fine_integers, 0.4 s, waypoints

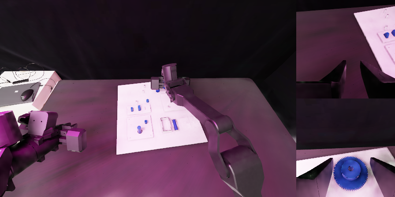R 672 -96 59, 85 -4 -53, -5 -100 0, 52. L 369 273 161, 76 -11 -64, -15 -99 0, 20. Camera 185 7 548, 60 1 -80, -1 -100 -3
67238,-9610,5909,27273,-732,15081,5200,36948,27312,16088,27851,-2140,12971,2001

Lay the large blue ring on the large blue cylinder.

67698,-9545,3039,27280,-749,15092,5242,36932,27314,16116,27849,-2123,12978,2108
